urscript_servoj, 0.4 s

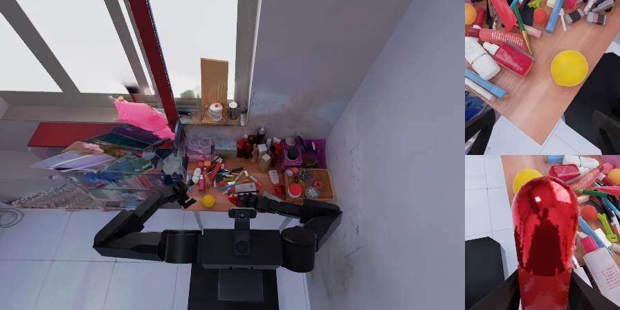R joints -40 39 85 -112 -35 -2 32, 314 -9 102, 29 69 -66, 95 -25 16, 41. L joints 14 -64 -37 108 55 -22 -44, 340 263 135, 33 -47 -82, -82 -58 0, 98. Camera -155 45 1352, 53 -1 -85, 2 -100 2
servoj([-0.7018, 0.6866, 1.4854, -1.9469, -0.6121, -0.0285, 0.5559]) # right
rq_move(149) # right
servoj([0.2469, -1.1142, -0.6431, 1.8862, 0.9576, -0.3905, -0.7650]) # left
rq_move(5) # left

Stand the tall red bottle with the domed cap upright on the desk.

servoj([-0.5444, 0.6660, 1.4020, -1.9332, -0.5520, -0.1650, 0.3136]) # right
rq_move(210) # right
rq_move(3) # left
